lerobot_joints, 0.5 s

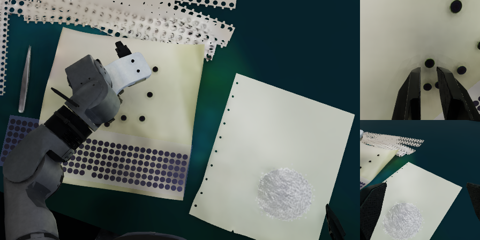R joints 22 -20 -68 -36 32 43 74, 166 -275 175, 88 40 -27, 39 -92 -6, 82. L joints -67 33 -52 25 3 71 -65, 334 121 17, 7 -12 -99, -82 -57 1, 16. Camera 103 -18 960, 21 2 -98, 8 -100 0
{"right_j1.pos": 22.3, "right_j2.pos": -20.2, "right_j3.pos": -67.8, "right_j4.pos": -35.6, "right_j5.pos": 31.5, "right_j6.pos": 43.1, "right_j7.pos": 73.8, "right_grip.pos": 100, "left_j1.pos": -67.4, "left_j2.pos": 32.6, "left_j3.pos": -51.5, "left_j4.pos": 25.5, "left_j5.pos": 3.0, "left_j6.pos": 70.7, "left_j7.pos": -65.5, "left_grip.pos": 19}

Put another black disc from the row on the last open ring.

{"right_j1.pos": 22.3, "right_j2.pos": -20.2, "right_j3.pos": -67.8, "right_j4.pos": -35.6, "right_j5.pos": 31.5, "right_j6.pos": 43.1, "right_j7.pos": 73.8, "right_grip.pos": 100, "left_j1.pos": -64.3, "left_j2.pos": 38.5, "left_j3.pos": -47.6, "left_j4.pos": 14.4, "left_j5.pos": 2.0, "left_j6.pos": 73.8, "left_j7.pos": -66.0, "left_grip.pos": 49}
